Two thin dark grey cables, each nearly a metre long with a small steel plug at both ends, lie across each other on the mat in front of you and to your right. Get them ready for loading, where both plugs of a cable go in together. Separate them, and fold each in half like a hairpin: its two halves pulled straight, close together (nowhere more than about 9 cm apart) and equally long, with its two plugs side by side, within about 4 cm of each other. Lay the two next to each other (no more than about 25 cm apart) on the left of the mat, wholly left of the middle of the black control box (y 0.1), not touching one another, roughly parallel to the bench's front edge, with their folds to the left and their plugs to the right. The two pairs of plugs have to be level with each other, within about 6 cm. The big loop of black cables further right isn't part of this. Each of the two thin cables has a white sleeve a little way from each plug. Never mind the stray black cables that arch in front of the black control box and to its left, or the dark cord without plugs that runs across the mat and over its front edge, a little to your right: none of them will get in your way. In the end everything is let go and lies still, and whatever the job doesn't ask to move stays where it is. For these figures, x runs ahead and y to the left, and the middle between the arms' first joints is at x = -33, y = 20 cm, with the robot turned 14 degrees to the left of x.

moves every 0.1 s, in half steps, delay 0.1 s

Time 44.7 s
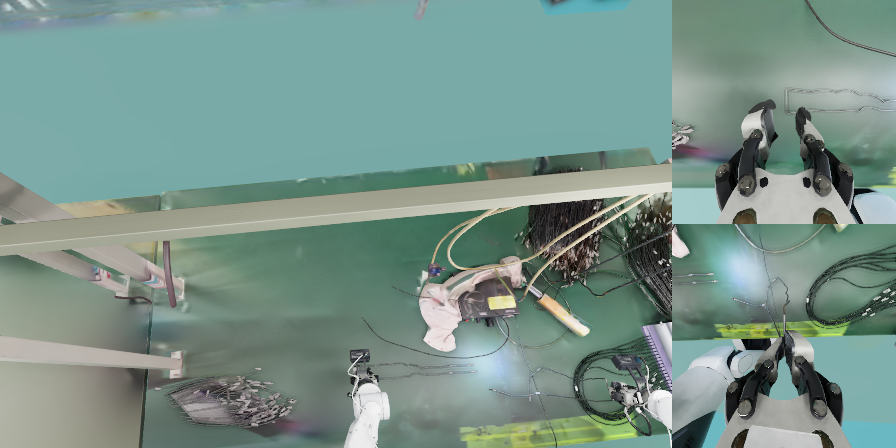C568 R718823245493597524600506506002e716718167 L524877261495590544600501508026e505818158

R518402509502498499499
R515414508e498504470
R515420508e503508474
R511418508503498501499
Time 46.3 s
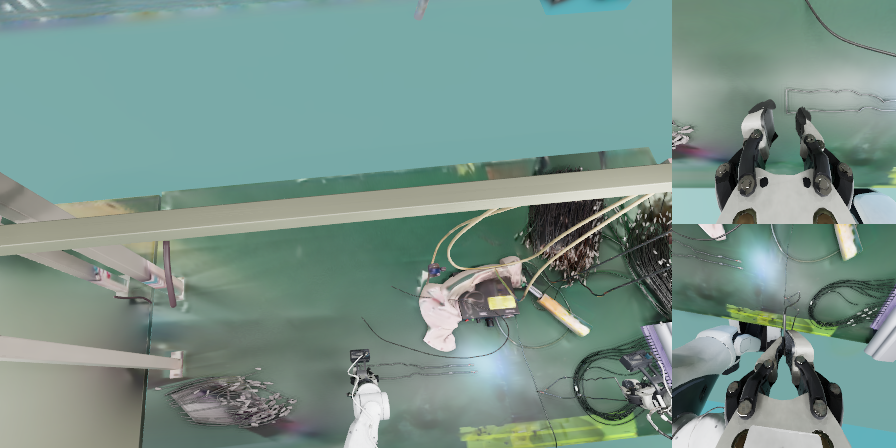C568 R704800245486597522595507532002e713719158 L524877261495590544600501508026e505818158

R429508497500474500499e519506511
R428508495500472500499
R427508496498472501499
R428510498499474503499
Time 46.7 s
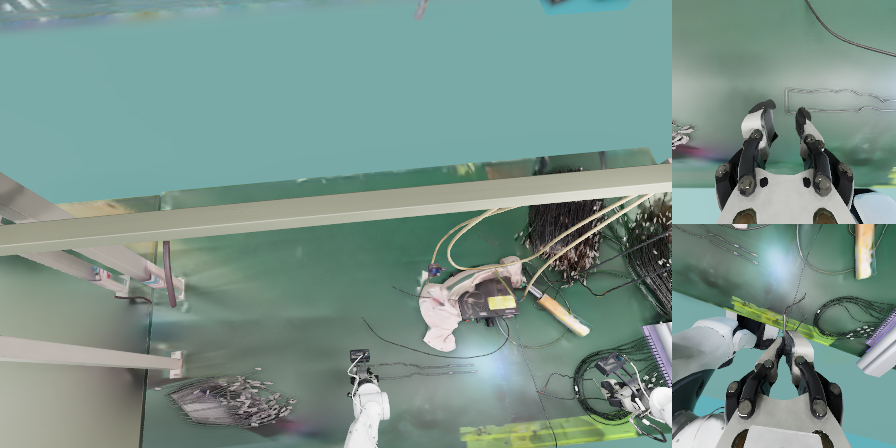C568 R690801244482597519587507549002e715719161 L524877261495590544600501508026e505818158

R429512497501476502499 Le494492505
R428514494500476500499 Le494490505
R429514493498478501500e505498533
R429518493498480501499e504498538
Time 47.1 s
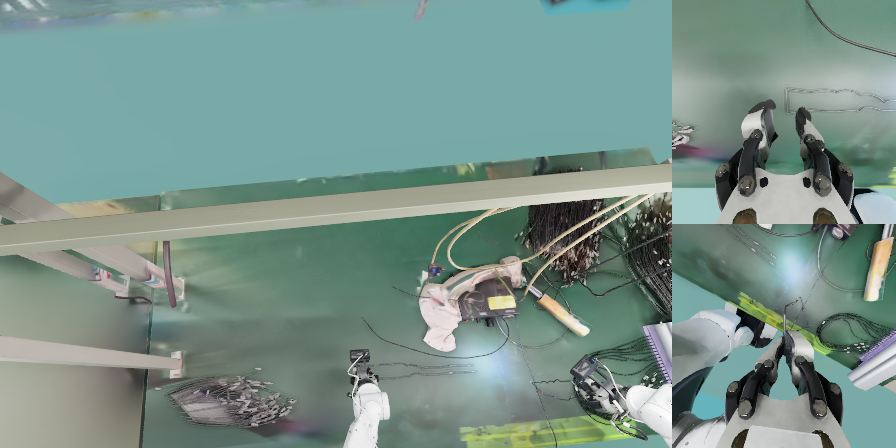C568 R676803244479596516578507562002e714718166 L523877261495590544600501508026e504817158

R428522494499480503499
R431522492499482503499
R433526491498486501499
R433528491498488501499
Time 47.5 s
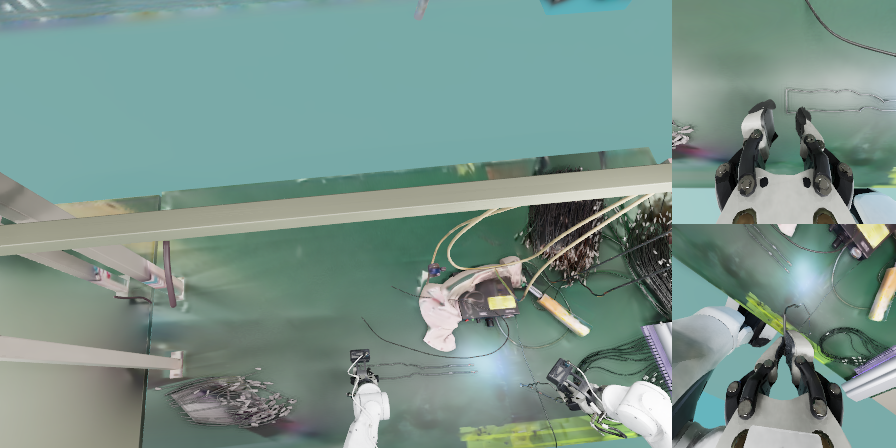C568 R662807243475596513570508571002e712716173 L524877261495590544600501508026e504817158

R437530489498488501499
R437532489498492501499e479494548
R436536487496494500499e477496552
R437536486496492502499
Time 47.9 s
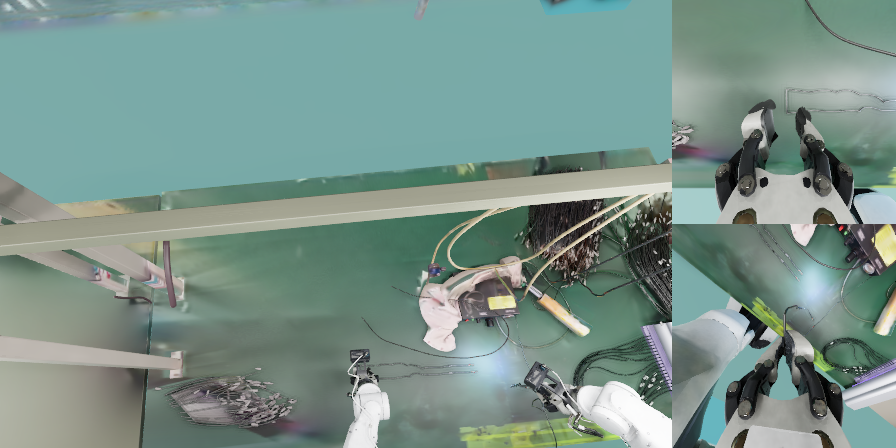C568 R649813241474596510565510575002e707715181 L524877261495590544600501508026e504817158

R440538487
R440542487498500501499
R444544486
R445546485496502502499
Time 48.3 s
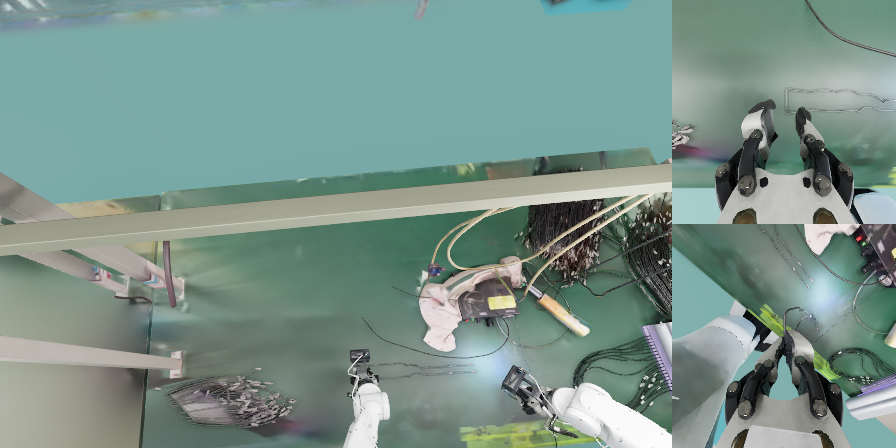C568 R637820239473596509564511576002e699714190 L524877261495590544600501508026e504817158

R444546486496506502499e462506550
R448546486496506502499e462510550
R447548484497506504500
R448550486496508502499
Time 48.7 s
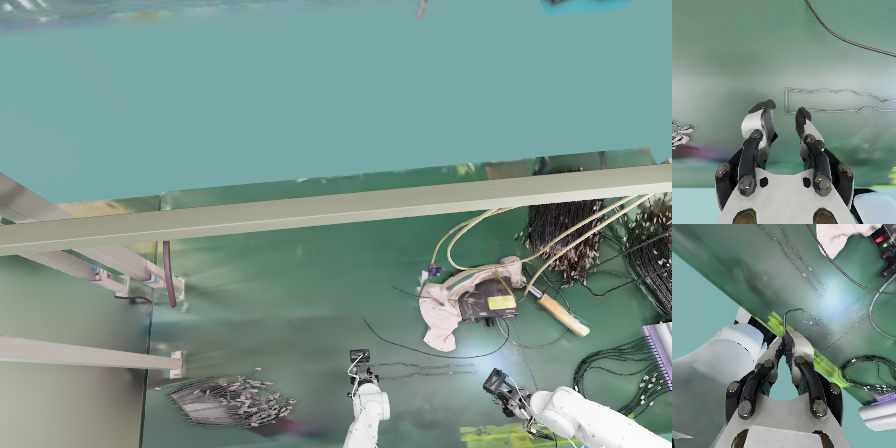C568 R626829236471595509568514572002e690715198 L524877261495590544600501508026e504817158

R450550485496508502499
R451550486498510501500
R451552486498510501499
R451552486497508504499e454528547
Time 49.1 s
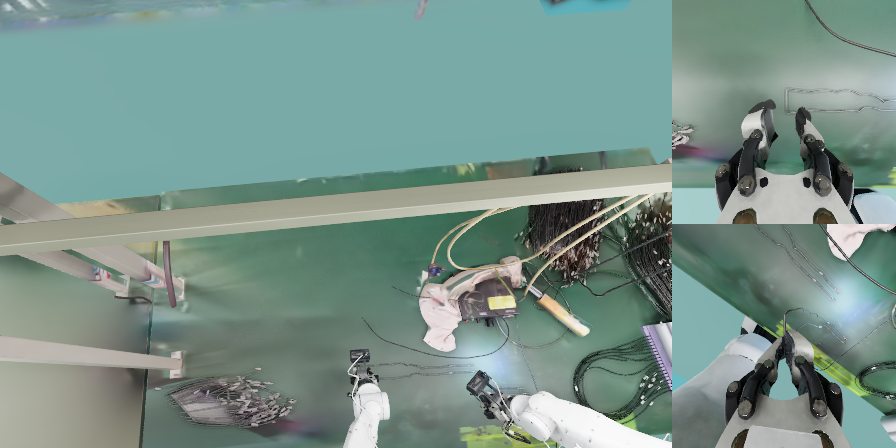C568 R614840233470595510574516566002e678719208 L524877261495590544600501508026e504817158

R453552486497510504499e455532549
R450554485496512502499
R453554486496510502499
R454556487497510504499
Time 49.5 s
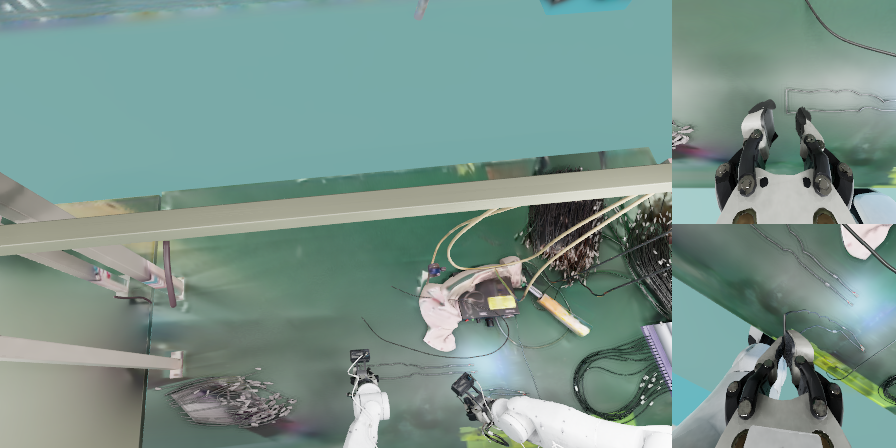C568 R606849231470595511578518560002e670725215 L524877261495590544600501508026e504817158

R454558489499512503500
R456556488498510501499e464554549
R456556488496510502499e473562554
R454558487496512504499
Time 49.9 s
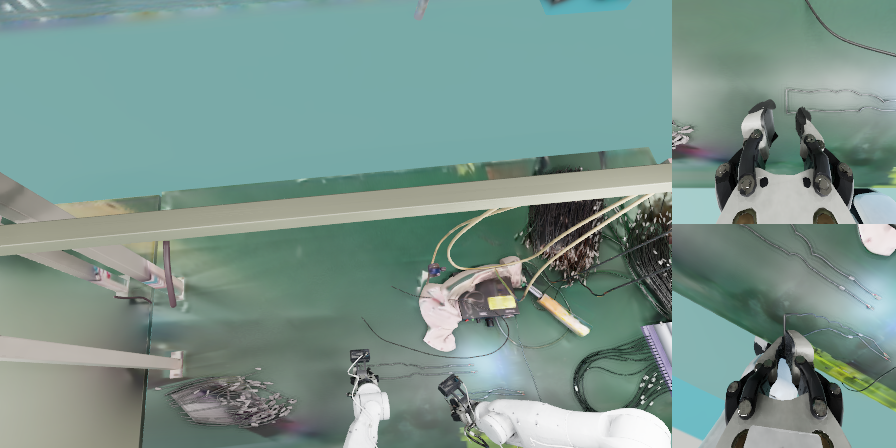C568 R597860230469594513583520553002e661734222 L524877261495590544600501508026e504817158

R456558488497512504499
R460560491497512504499e475574544
R462564495497514504499e485586550
R462564490496514504499
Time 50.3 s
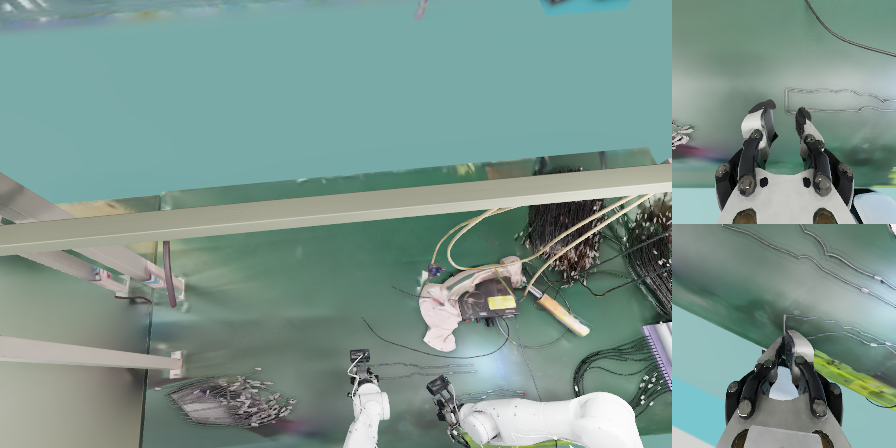C568 R588872229468594515587523544002e655748230 L524877261495590544600501508026e504817158

R464564491497514504499
R467568496499514503500e487590531
R470566499497514504499e498596532
R468566494496516504500
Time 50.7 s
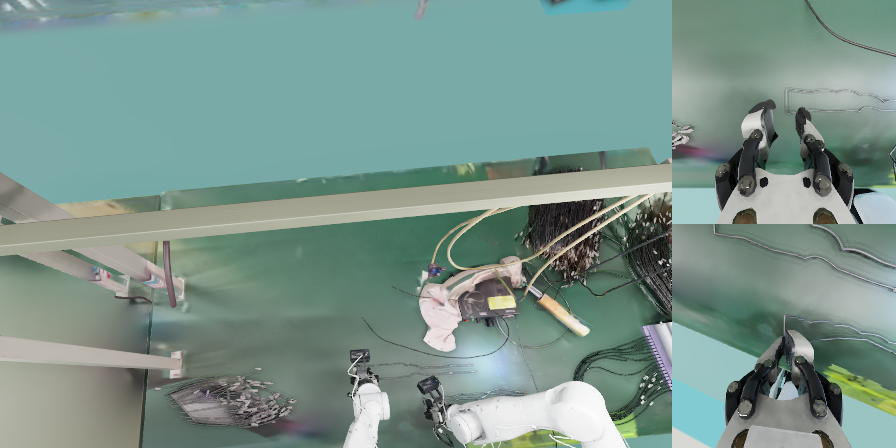C568 R581884229467593517590525535001e651764235 L524877261495590544600501508026e504817158

R470566497497516504500
R471566496497514504500
R475562499499514503500e486574498
R475558499499512503500e487572496
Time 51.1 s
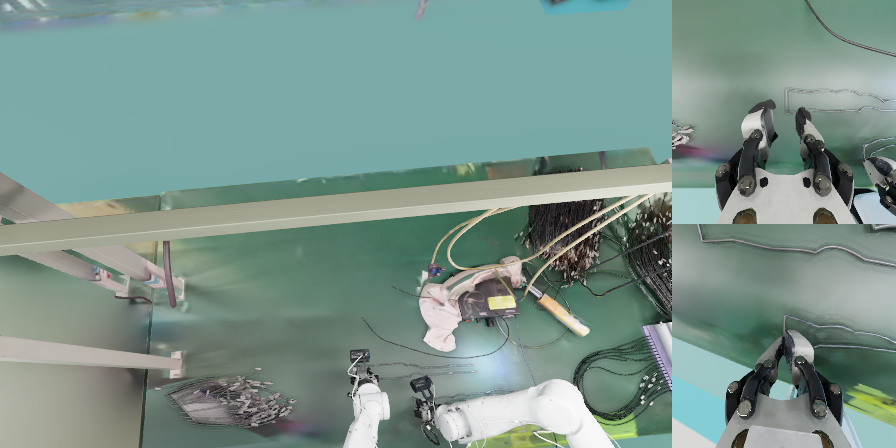C568 R575896229467592520593528525001e647778236 L524877261495590544600501508026e504817158

R478552495497512504500
R481546498500510504500
R490526498501506502526
R497510499500502500526
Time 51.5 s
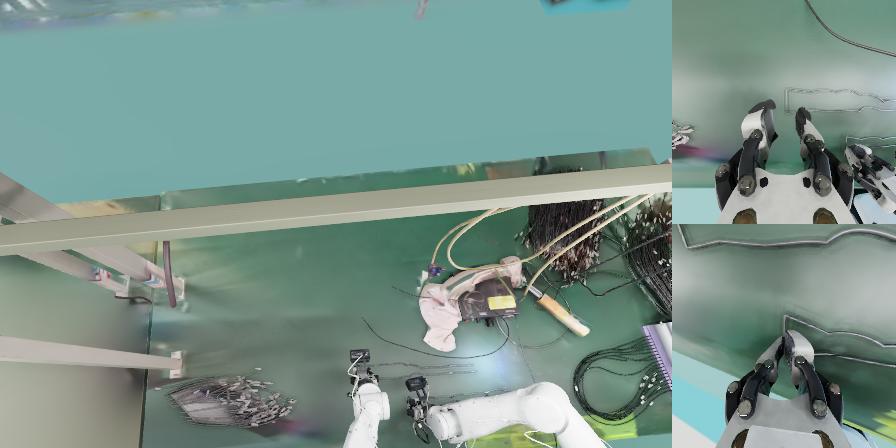C568 R571904229466592521593531519015e645787235 L524877261495590544600501508026e504817158

R501502502500500500518
hold
hold
hold
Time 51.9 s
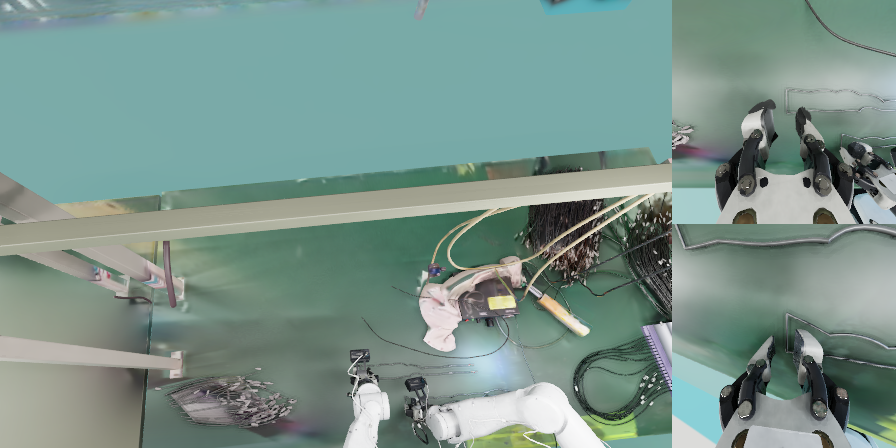C568 R570904229465591521593531519025e645788235 L524877261495590544600501508026e504817158

hold
R508478498
R513452498501498497500
R521434505504496496500 L510504493
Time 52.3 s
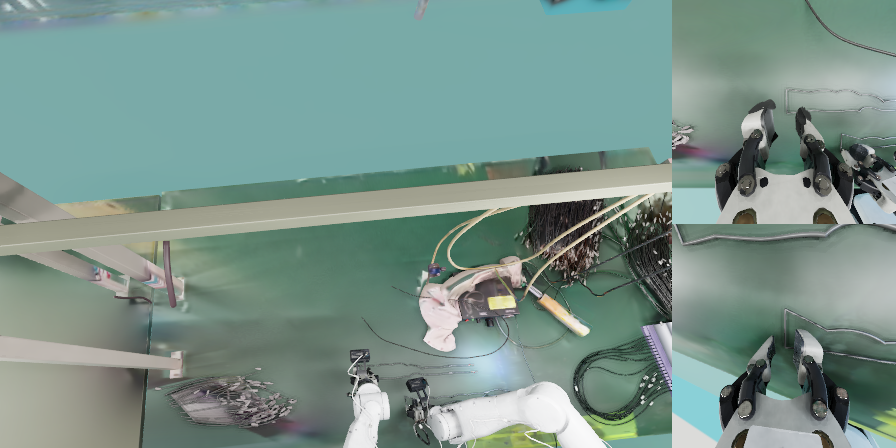C568 R572901228467592520593530519025e647784236 L524877261495590544600501508026e504817158

R528430506504494496500 L521508485
R532432506505494497500 L528514479498498501500
R519456506 L517510485
R526460507505496497500 L528514479
